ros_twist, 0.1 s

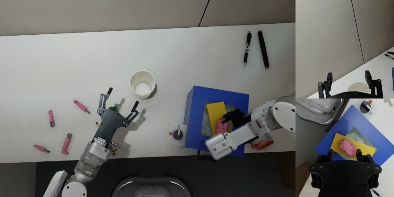R 489 -217 221, -10 15 -98, 84 54 0, 50. L 562 86 253, 90 -43 5, -41 -89 -20, 70. Camera 444 10 866, 19 1 -98, 1 -100 -1

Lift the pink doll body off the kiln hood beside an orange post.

right_twist: {linear: {x: 0.000, y: -0.003, z: -0.001}, angular: {x: -0.14, y: -0.24, z: 0.47}}
right_gripper: {position: 0.049}
left_twist: {linear: {x: 0.000, y: 0.000, z: 0.000}, angular: {x: 0.00, y: 0.00, z: 0.00}}
left_gripper: {position: 0.070}
